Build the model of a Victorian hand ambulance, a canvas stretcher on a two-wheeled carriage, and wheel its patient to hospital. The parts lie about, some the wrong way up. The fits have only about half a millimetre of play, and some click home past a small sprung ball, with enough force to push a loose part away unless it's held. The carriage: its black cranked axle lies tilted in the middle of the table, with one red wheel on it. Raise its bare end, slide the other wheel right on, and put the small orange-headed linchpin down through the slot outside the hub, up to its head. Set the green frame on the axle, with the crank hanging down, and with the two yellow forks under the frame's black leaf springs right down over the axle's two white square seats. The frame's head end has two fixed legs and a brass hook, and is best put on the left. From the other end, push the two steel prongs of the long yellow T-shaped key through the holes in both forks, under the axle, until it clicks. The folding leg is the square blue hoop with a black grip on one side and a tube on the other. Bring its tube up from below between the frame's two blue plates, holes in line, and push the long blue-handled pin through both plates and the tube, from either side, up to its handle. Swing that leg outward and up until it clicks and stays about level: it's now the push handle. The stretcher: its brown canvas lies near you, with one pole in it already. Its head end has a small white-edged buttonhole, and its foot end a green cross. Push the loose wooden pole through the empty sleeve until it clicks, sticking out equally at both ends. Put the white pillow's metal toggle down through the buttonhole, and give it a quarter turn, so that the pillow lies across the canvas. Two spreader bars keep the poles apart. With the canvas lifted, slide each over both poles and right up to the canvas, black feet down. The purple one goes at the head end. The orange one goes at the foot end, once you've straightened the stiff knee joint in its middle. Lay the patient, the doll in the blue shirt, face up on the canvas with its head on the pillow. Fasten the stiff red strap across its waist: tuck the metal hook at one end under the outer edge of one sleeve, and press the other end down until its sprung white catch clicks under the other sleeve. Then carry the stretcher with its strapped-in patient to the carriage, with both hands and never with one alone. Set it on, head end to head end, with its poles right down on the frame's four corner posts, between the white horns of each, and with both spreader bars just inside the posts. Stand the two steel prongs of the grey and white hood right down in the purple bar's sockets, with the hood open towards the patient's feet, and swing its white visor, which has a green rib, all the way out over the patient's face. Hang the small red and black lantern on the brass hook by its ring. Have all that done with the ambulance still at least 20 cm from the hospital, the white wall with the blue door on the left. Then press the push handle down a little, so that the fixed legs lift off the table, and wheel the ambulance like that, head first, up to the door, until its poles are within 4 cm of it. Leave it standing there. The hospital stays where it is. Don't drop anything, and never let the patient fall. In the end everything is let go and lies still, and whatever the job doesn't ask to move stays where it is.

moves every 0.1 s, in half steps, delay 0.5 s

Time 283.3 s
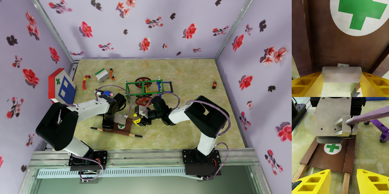C559 R486697329410543497497500600034 L447707325475597501493499400047

L500506504502508499490
L499506503502506499490
L501506502
L501506502
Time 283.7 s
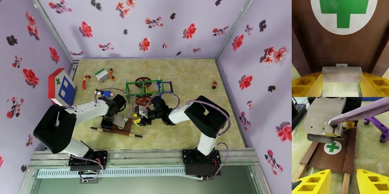C559 R486697329410543497497500600034 L447707326476597504481499402047

L501506502
L499506503
L501506502
L501506502
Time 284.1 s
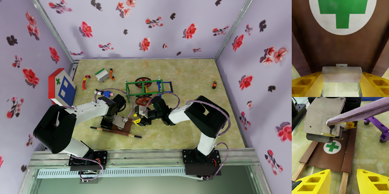C559 R486697329410543497497500600034 L447707326475597504479499402047

L501506502
L499506503
L501506502504504498514
L501506502504504498507
L501506502502504499506
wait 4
